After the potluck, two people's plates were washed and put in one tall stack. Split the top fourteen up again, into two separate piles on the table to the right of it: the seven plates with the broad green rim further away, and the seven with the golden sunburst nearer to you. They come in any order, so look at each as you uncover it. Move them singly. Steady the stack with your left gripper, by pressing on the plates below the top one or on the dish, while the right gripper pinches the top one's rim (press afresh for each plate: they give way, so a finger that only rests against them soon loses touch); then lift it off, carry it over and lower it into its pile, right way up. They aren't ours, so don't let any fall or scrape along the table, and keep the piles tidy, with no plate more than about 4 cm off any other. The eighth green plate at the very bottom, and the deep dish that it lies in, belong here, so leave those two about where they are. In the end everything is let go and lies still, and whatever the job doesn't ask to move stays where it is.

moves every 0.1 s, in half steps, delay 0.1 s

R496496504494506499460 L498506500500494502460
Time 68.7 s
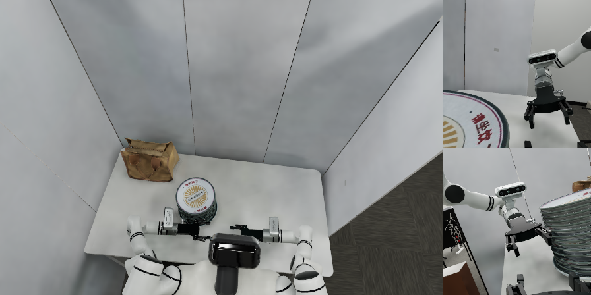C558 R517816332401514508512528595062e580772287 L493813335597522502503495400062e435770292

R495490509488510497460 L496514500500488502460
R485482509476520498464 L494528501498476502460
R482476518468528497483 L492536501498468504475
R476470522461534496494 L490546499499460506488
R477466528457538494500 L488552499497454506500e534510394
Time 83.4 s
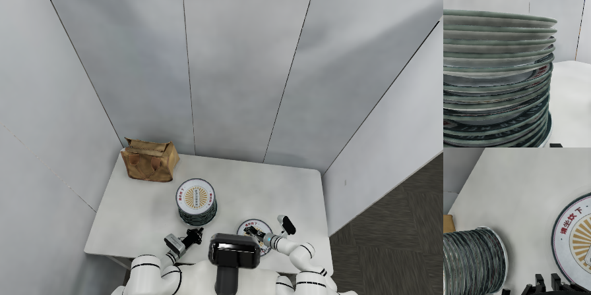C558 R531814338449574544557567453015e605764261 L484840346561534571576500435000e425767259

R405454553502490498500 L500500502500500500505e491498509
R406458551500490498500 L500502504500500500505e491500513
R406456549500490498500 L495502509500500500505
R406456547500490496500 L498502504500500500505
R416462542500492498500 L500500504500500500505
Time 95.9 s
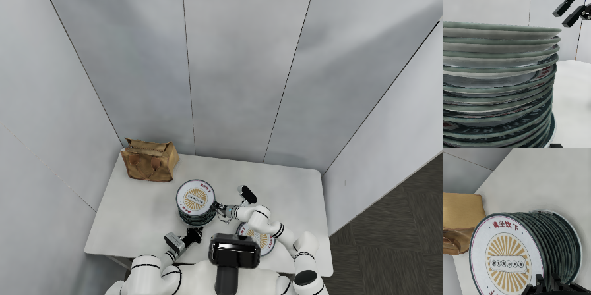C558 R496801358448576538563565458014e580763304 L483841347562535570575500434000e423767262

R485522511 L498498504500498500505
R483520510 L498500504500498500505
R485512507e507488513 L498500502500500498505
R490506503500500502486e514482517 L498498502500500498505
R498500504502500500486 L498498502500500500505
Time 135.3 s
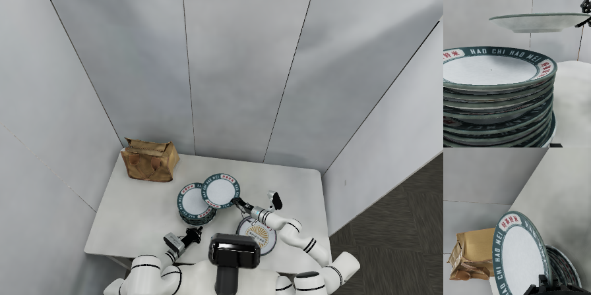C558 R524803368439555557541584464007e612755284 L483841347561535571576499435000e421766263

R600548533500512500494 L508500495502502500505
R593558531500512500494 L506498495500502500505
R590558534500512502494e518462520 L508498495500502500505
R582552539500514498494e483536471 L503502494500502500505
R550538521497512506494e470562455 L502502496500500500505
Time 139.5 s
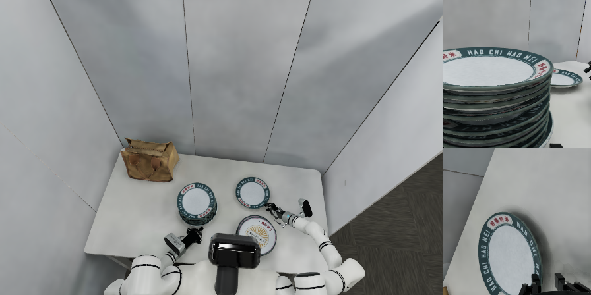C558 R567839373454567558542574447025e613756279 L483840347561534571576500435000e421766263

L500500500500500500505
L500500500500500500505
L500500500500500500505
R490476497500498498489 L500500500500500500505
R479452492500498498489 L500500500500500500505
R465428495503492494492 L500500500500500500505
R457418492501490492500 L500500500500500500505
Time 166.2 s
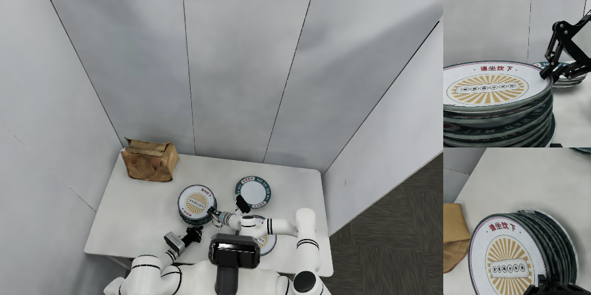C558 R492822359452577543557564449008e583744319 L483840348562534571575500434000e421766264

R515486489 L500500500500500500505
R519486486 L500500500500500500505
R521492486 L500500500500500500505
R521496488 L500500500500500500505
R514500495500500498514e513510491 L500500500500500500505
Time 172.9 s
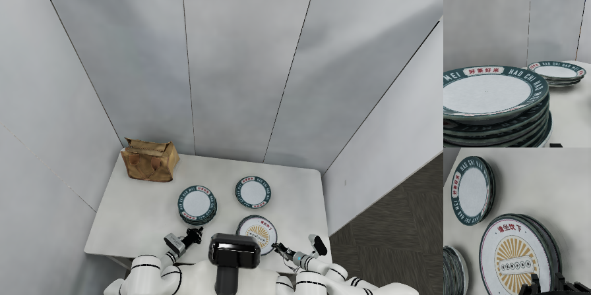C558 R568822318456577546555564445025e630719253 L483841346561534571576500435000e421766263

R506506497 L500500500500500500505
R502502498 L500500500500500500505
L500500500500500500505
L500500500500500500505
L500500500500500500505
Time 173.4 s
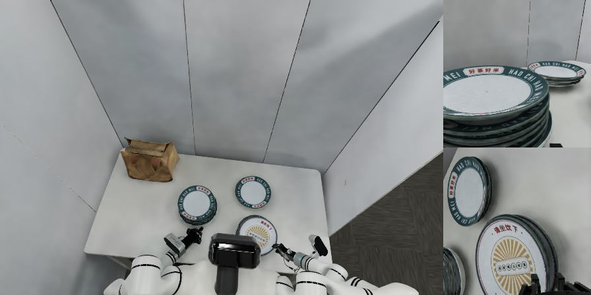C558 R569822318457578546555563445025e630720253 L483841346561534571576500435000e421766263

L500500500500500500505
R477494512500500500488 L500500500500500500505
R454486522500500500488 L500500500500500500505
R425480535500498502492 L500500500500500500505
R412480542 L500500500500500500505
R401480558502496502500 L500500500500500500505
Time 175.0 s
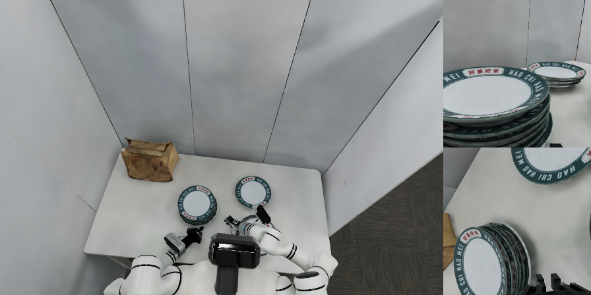C558 R508820351454577544557564448014e593767288 L484840347562534571575500434000e421766263

R417500536500496502500 L496500504500498500505
R438502528 L496500504500498500505
R450502519 L498502502500500500505
R473502509e488490523 L500500502500500500505
R488498503e503490516 L500500502500500500505
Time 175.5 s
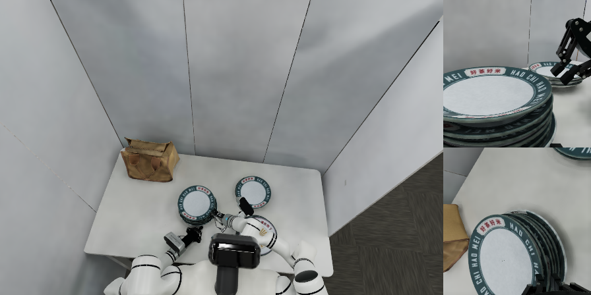C558 R494821357452577543557564449014e580768296 L483841348561534571576500435000e421766264

R502500504 L500500502500500500505
R504500502 L500500502500500500505
L500500500500500500505
L500500500500500500505
L500500502500500500505
R495512507 L500500502500500500505
R487522513 L500500500500500500505
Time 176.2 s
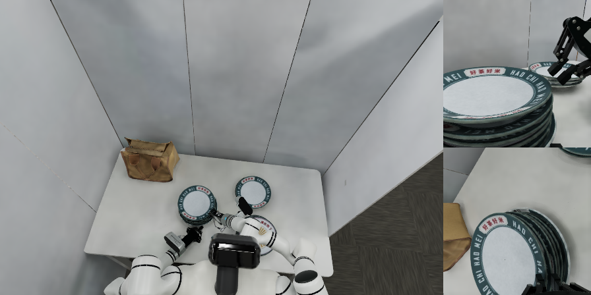C558 R494822358453577543557564449014e580766299 L483841348562534571576500434000e421766264

R485520511 L498500500500500500505
R485512507e500486522 L500500500500500500505
R490508503502500500486e508480525 L500500500500500500505
R501502508502498500486 L500500500500500500505
R505504506500500500493 L500500500500500500505
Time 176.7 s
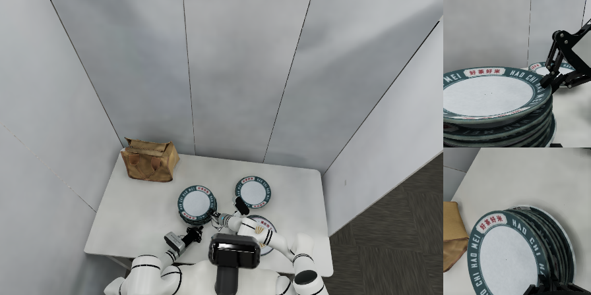C558 R491825359452576543557565450008e580764302 L483841348562534571576500434000e421766264

R504504502500502500493 L500500500500500500505
R508496499500500498493e511488513 L500500500500500500505
R512488495e516482519 L500500500500500500505
R517484492 L500500500500500500505
R519486488 L500500500500500500505
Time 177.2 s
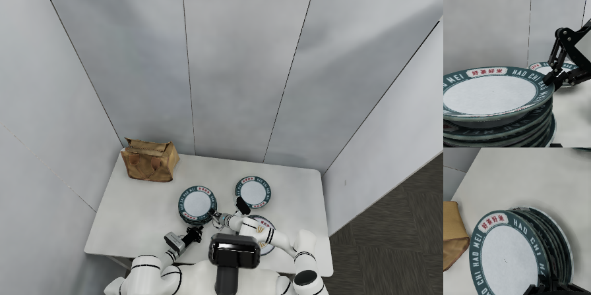C558 R493823358452577543558564450007e582762304 L483841348562534571576500434000e421766264

R519494488 L500500500500500500505
R519498490 L500500500500500500505
R514500495500502500514 L500500500500500500505
R506502501500502500512 L500500500500500500505
R502502504502502500509e507490507 L500500500500500500505
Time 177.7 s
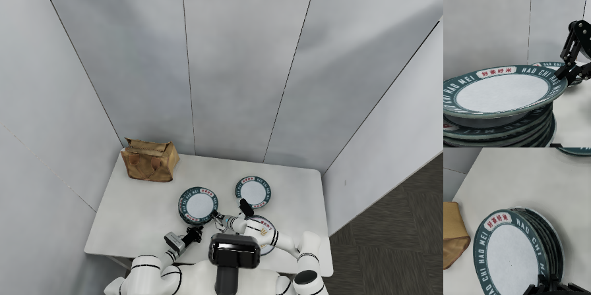C558 R495822356452576543557564449017e586763301 L483841348562534571576500434000e421766264

R500502502504500502500e509492507 L500500500500500500505
R497502508513498511500 L500500500500500500505
R493506511520500522500 L500500500500500500505
R495510509520502524500 L500500500500500500505
R495510509520502524500 L500500500500500500505
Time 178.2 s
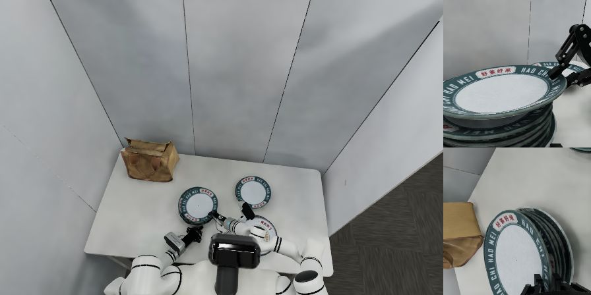C558 R494823358443564552548577458017e589766295 L483841348562534571576500434000e421766264

R494504503511500515482e494532434 L500500500500500500505
R498504498502500504482e488520459 L500500500500500500505
R496498496496502504492 L500500500500500500505
R498496496498500502494 L500500500500500500505
R500480500500500500494 L500500500500500500505
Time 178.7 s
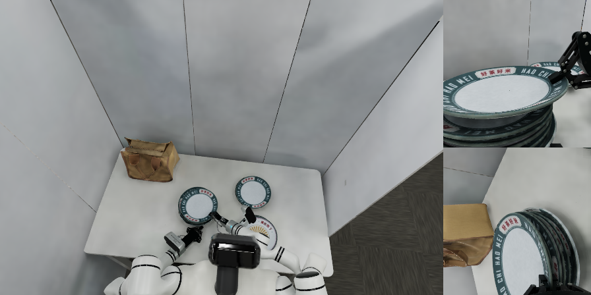C558 R493824358439557555543582462007e589771284 L483841348562534571576500434000e421766264

R500466500500500500494e493506487 L500500500500500500505
R496470502e491508485 L500500500500500500505
R492488497 L500500500500500500505
R494494501 L500500500500500500505
R494492503 L500500500500500500505
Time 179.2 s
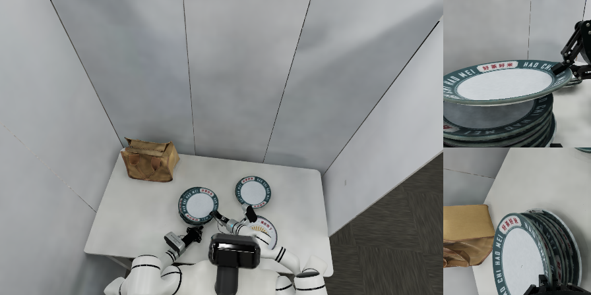C558 R494820358440558555544581461007e589771283 L483841348562534571576500434000e421766264

R494492503 L500500500500500500505
R494492503 L500500500500500500505
R494494503 L500500500500500500505
R496496500 L500500500500500500505
R498498500 L500500500500500500505
L500500500500500500505
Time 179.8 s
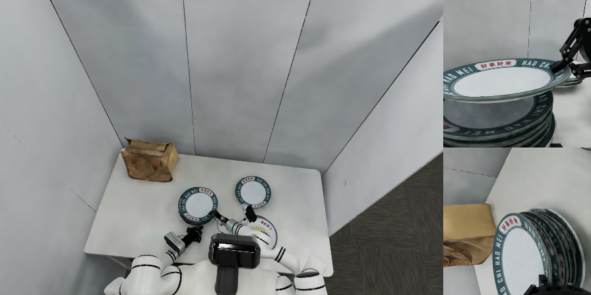C558 R493819358439557555543582462007e590771283 L483841348562534571576500434000e421766264

L500500500500500500505
R513484505 L500500500500500500505
R525468508 L500500500500500500505
R558474521502504500494 L500500498500500500505
R585490526502506498494e548484479 L499500494500500500505
R603500532502508496494e554478475 L501500492500500500505
R599504527500510500494 L503500490500500500505
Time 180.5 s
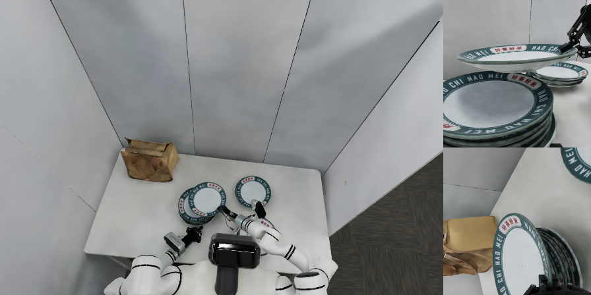C558 R508814363441556558542582462007e599766282 L483841347561534571576500435000e421766264

R601504531502508500494 L503500492500500500505
R606506534502508500494 L503500494500500500505
R606508534502508498494 L504500496500502500505
R603510532504508498494 L504500498500502500505
R604514534504508498494e545444512 L504500498500502500505
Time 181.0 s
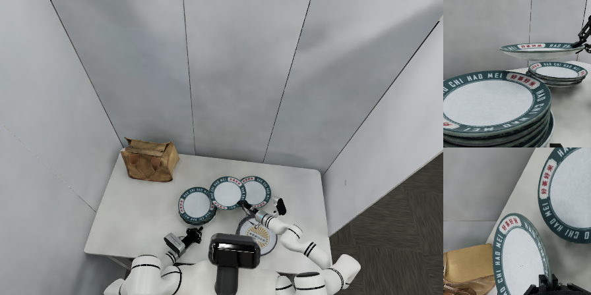C558 R533815371445555563539584461007e613754283 L483840347561534571576500435000e421766263

R604518534502508498494 L502502496500500500505
R600524537502508500494 L502500498500500500505
R600526541506508499494 L500500498500500500505
R584528542508508499494 L500500500500500500505
R561534534506504499494 L500500500500500500505
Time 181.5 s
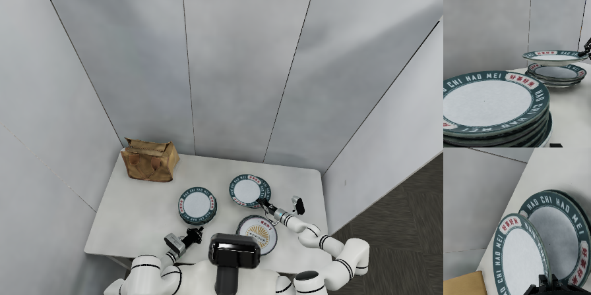C558 R558825378449554567536584460007e619742291 L484840347561534571576500435000e421766263

R530540517 L500500500500500500505
R511534511 L500500500500500500505
R499522506 L500500500500500500505
R498514502 L500500500500500500505
R499498506500500498514e503508488 L500500500500500500505
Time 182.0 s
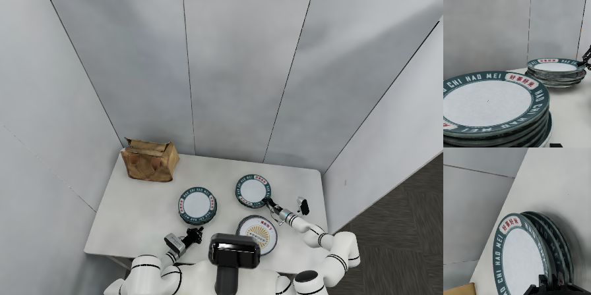C558 R561833381449553568536585461007e615743296 L484840347561534571576500435000e421766263

R501492506496502496509e509500487 L500500500500500500505
R504494500487502487514 L500500500500500500505
R510496497478502480508 L500500500500500500505
R516490502478502478508 L500500500500500500505
R522492500478502478500 L500500500500500500505
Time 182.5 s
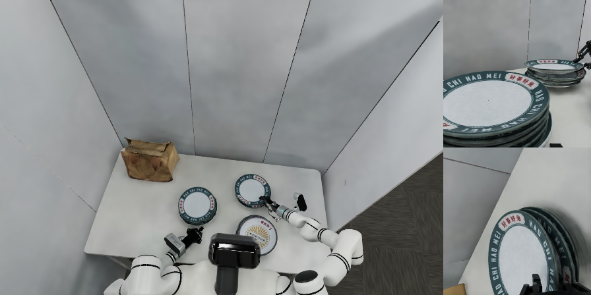C558 R560830380455566560544575450024e616736299 L484840347561534571576500435000e421766263

R525492492480502480500 L500500500500500500505
R525488492482502482500 L500500500500500500505
R530488481489502489500 L500500500500500500505
R534480481497502494500 L500500500500500500505
R533494483 L500500500500500500505
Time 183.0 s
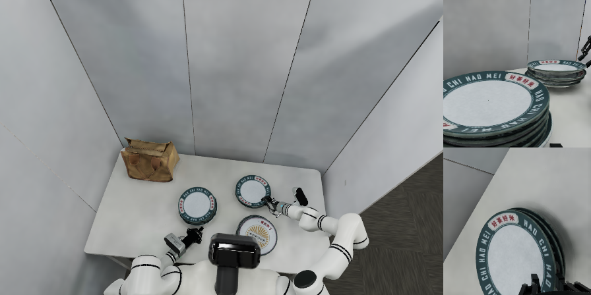C558 R563827376462577551551563441025e616723306 L484840347561534571576500435000e421766263

R524502494 L500500500500500500505
R510502499 L500500500500500500505
R512504499 L500500500500500500505
R512504499 L500500500500500500505
R512504499 L500500500500500500505
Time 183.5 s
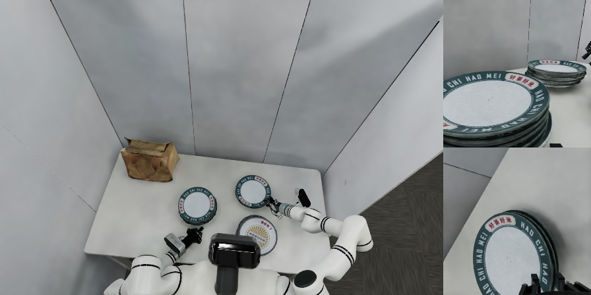C558 R565827375464578551551562441025e617722304 L484840347561534571576500435000e421766263

R510502501 L500500500500500500505
R506502501 L500500500500500500505
L500500500500500500505
L500500500500500500505
L500500500500500500505
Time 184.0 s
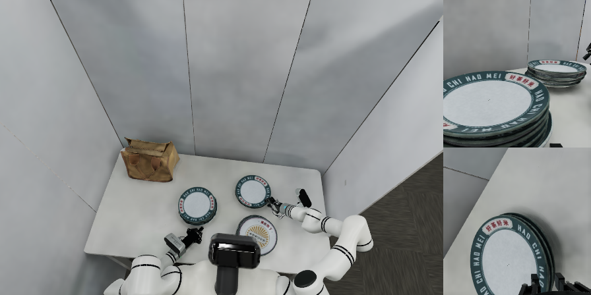C558 R566828375464578551551562440025e618723304 L484840347561534571576500435000e421766263

R477486494500500500488 L500500500500500500505
R457472486500498500488 L500500500500500500505
R429472473500494500492 L500500500500500500505
R417476472500494500500 L500500500500500500505
R397488468498490502500 L500500500500500500505
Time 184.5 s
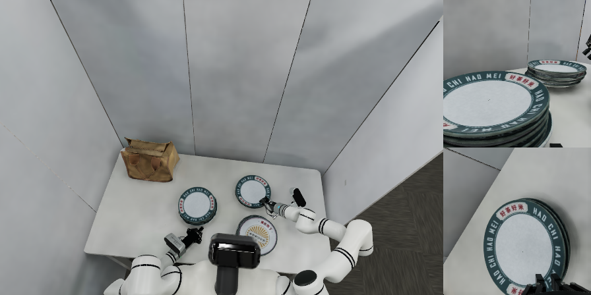C558 R552820372463578551552563442014e617728302 L484840347561534571576500435000e421766263

R397500468498490500500e472574503 L500500500500500500505
R389502468500490502500e460586502 L500500500500500500505
R388514460498492502500 L500500500500500500505
R386512466500490502500 L498502502500500500505
R383506469500490504500 L498502504500500500505
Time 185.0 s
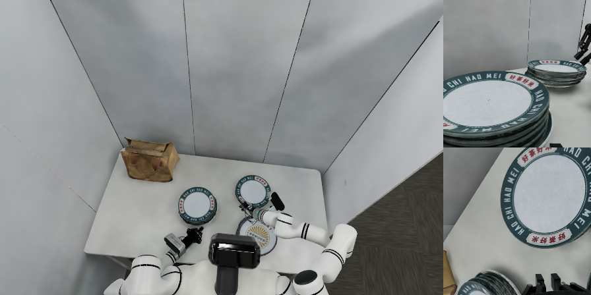C558 R526821365459578548556563447014e607744304 L483841346561534571576500435000e421766263

R385506469500490504500e427566509 L501498506500500500505
R387508468500490502500e420564503 L501498506500500500505
R397510470498494502500 L499498506500500500505
R407506475498494502500 L499498506500500500505
R430504480 L498500504500500500505
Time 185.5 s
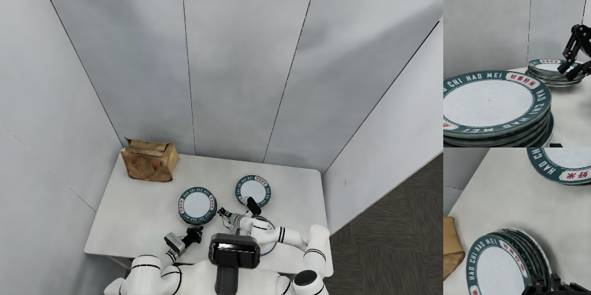C558 R501823359455577545559564450014e591756306 L483841347561535571576500435000e421766264

R446504485e455524496 L498498504500500500505
R471504493e475518492 L498498504500500500505
R487502493 L500498504500500500505
L500500502500500500505
L500500500500500500505
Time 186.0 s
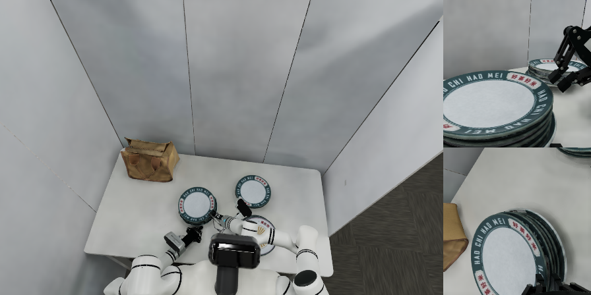C558 R494824357455577545559564450014e583759307 L483841348561535571576500434000e421766264

L500500500500500500505
R492512505 L500500502500500500505
R487522511 L500500502500500500505
R485520509 L500500502500500500505
R484514505 L500500502500500500505
R490508503502498502485 L498500502500500500505
R494504501502498502485 L498500502500500500505
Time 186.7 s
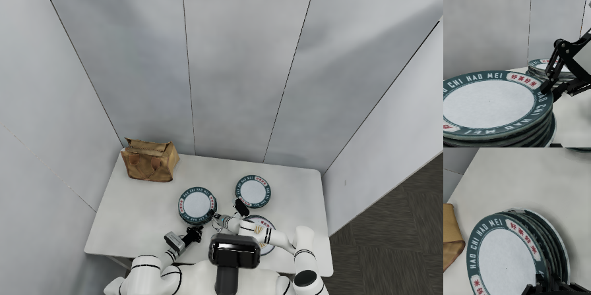C558 R492828359454576545559564451009e581760307 L483841348562535571575500434000e421766264

R500504498500500500492e501488514 L498500502500500500505
R502504498498500498492e501484516 L498500500500500500505
R508496497500498498492 L500500500500500500505
R509488493 L498500500500498500505
R515486489 L498500500500498500505
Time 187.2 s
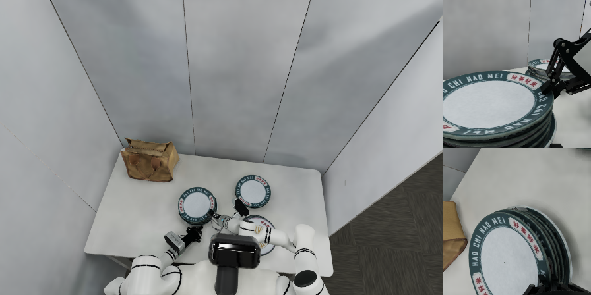C558 R492827358454577545559564451008e582759308 L483841348562535571575500434000e421766264

R519486486 L500500500500500500505
R519492486 L500500500500500500505
R519496488 L500500500500500500505
R512500495500502498514 L500500500500500500505
R506502501500502498512 L500500500500500500505
